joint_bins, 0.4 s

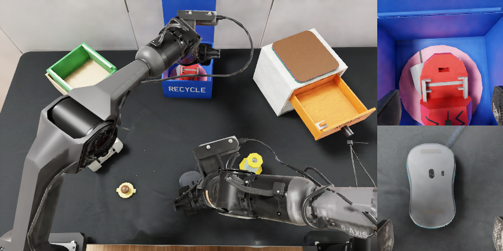R joints 71 93 -50 -17 40 64, 141 -24 101, 23 17 -96, 32 -94 -9, 78. L joints -37 136 -119 20 53 -41, 502 15 122, 51 -4 -86, -7 -100 0, 70. Camera -1 -5 718, 44 3 -90, 0 -100 -3

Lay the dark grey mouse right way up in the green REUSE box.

132 135 129 120 120 139 201 128 128 128 128 128 128 180
